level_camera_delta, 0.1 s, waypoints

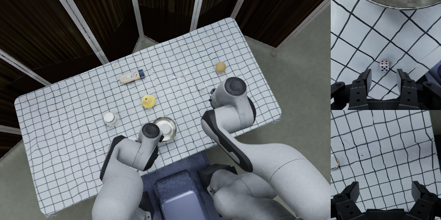R 224 995 226, 0 100 1, 11 1 -99, 74. L -106 1135 18, -16 95 -25, 84 0 -54, 36. Camera 1199, 0 98 21, 100 0 0

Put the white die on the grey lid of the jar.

R500502500499500500499 L500500500501499500499
